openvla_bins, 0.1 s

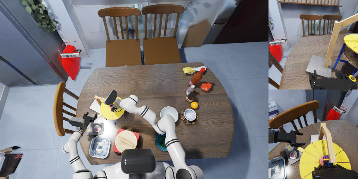R -151 118 1123, -43 16 89, 46 -81 36, 12. L -328 193 1215, 19 -47 86, 98 17 -12, 64. Camera 1302, -2 -41 -91

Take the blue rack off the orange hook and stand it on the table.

128 127 126 128 128 128 0 128 128 128 128 128 128 255
